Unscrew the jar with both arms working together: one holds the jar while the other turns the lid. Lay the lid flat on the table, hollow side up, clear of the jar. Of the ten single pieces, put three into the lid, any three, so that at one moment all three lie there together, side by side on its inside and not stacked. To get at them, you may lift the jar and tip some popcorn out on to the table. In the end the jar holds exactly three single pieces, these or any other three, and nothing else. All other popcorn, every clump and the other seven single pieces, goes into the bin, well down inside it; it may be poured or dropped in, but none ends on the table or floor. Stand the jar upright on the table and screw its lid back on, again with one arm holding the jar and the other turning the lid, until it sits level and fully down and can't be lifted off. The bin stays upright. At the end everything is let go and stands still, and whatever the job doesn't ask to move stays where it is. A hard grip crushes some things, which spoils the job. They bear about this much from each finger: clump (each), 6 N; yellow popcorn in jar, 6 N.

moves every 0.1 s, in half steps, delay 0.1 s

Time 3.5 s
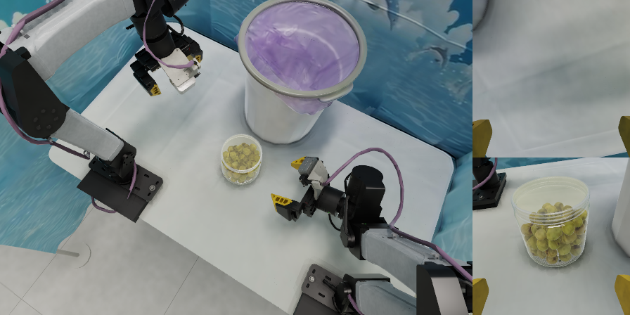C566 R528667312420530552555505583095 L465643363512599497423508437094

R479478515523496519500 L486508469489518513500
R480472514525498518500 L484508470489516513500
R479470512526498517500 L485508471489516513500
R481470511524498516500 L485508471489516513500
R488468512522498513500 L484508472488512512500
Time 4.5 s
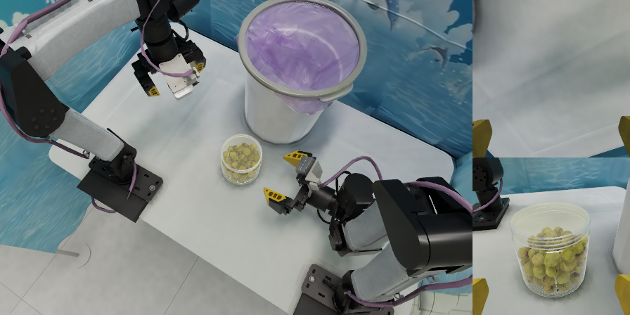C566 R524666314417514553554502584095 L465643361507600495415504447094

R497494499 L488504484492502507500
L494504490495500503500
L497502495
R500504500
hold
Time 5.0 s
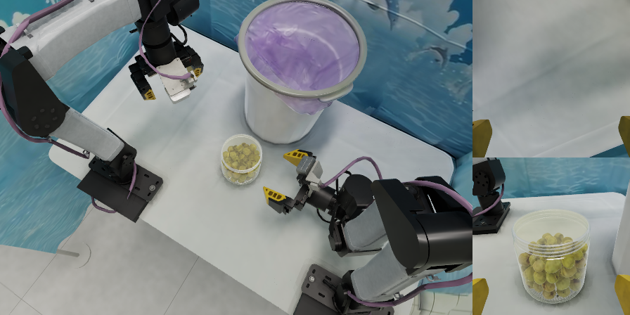C566 R524665314416512553554501584095 L464644358504600492415499447094

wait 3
R485526509497500495500
R469550518494500490500
R464560526493500488500
R466550537500504488500
R471538541506506490500
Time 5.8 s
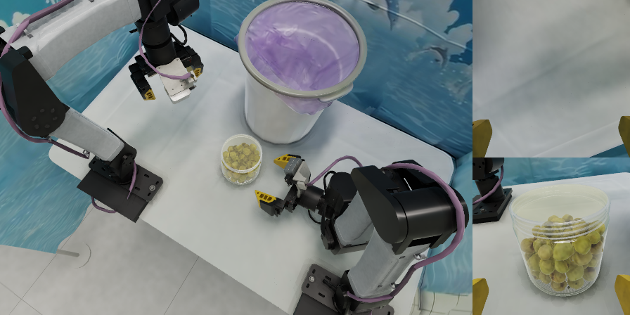C566 R518675316416521550553507585095 L463644358504600492415499447094

R471532538507506489500
R483516531509504492500
R484502528511504496500
R483500526510504497500
R479498524508502498500
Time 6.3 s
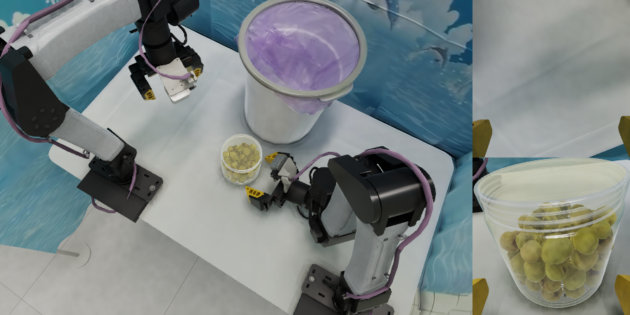C566 R513681320418525552554505584095 L463644358504600492415499447094

R481494523509502499500
R486494523507502500500
R488498519
R486496520
R485494518
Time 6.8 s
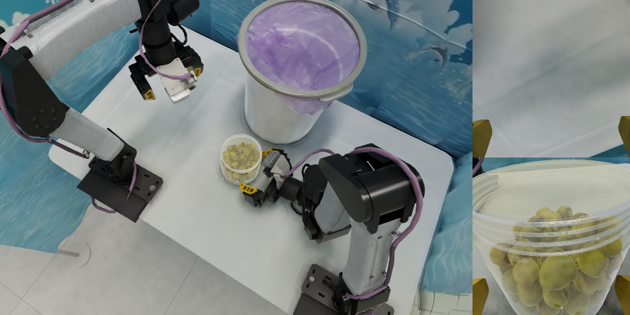C566 R510681322418524553554502584095 L464644358504600492415499447094

R484496516
R488498512
R493500509
R498502508
R498502508
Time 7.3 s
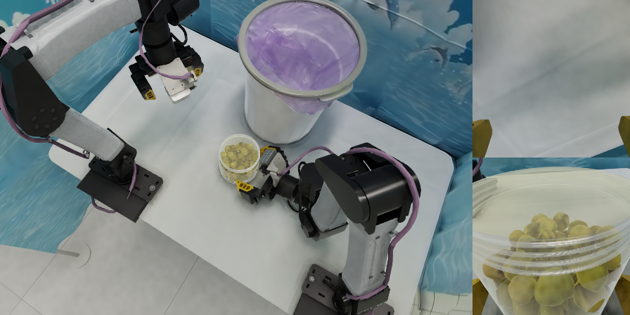C566 R509680323418523553555501584095 L464644358505600492415500447094

R498502508
R498502508
R499502505
hold
hold
hold
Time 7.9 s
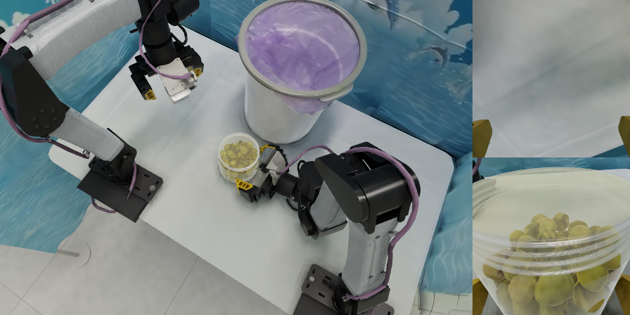C566 R508680324418522553555501584095 L464644358505600492415500447094

R500502500497500499489
R500500500497500499489
R500500500500500500490
R502500499500500500491
R502500499500500500491
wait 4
R501488497
R501478497
R488464503
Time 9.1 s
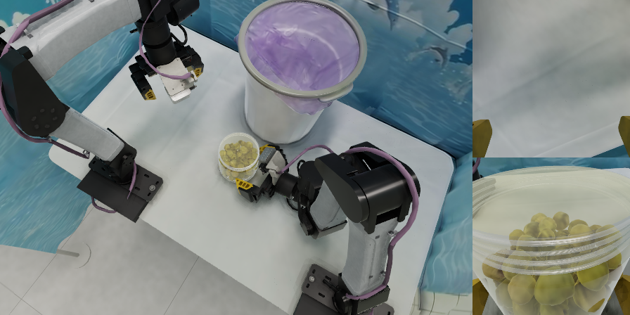C566 R508680324418523553555501584094 L464644358505600492415500447094

R476454510500498500490
R448456522504494502490
R427460534508490502490
R441470530509494504490
R441478530507494503490
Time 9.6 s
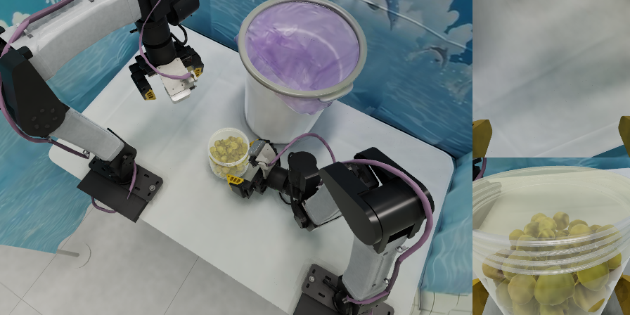C566 R499675327416525548550502586093 L464644358505600492415500447094

R437486531504496502490
R446486530507496503490
R437482531507494503490
R434482534507494503490
R444480531508496505490
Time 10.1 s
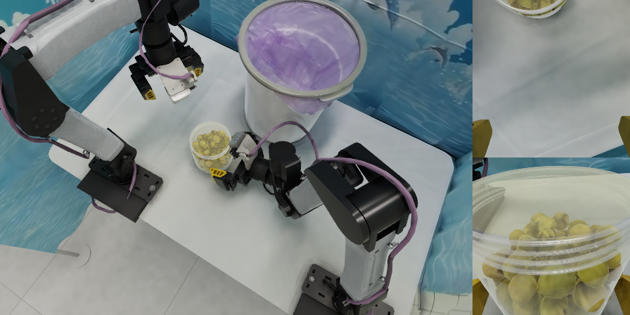C566 R489676332415526545547503588093 L464644358505600492415500447094

R442478528508494505490
R447482524507496503490
R443480529508496505490
R455478522508496505490
R465482519508498505490
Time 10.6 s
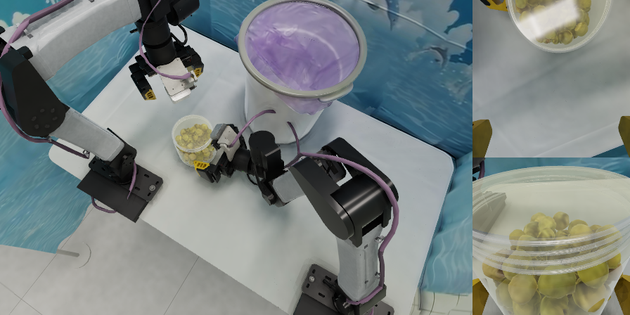C566 R479676336413526541544503590093 L464644358505600492415500447094

R469486518508498505490
R467486519509498507490
R468484517509496507490
R475478513510498506490
R481480511511498507490
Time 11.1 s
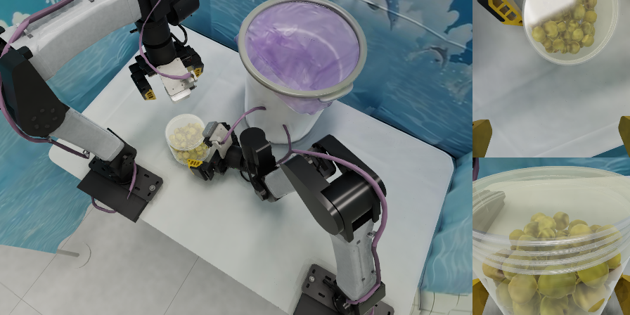C566 R475678337413528540543504590093 L464644358505600492415500447094

R483484510511498507490
R485488509511498507490
R485486509512498509490
R486486508511498507490
R488484507511498507490
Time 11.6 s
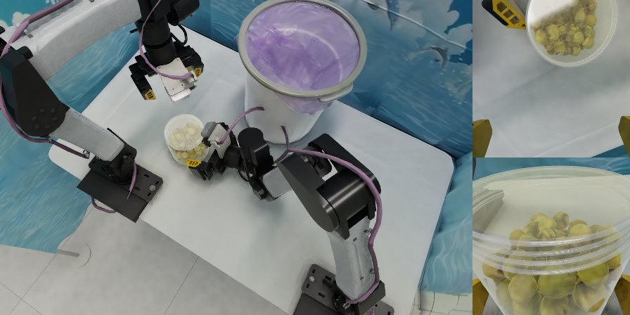C566 R475679338412527540543503590093 L464644358505600492415500447094

R489484504509498507490
R489484504509498507490
R489484504509498507490
R489484504509498507490
R490484503508498505490
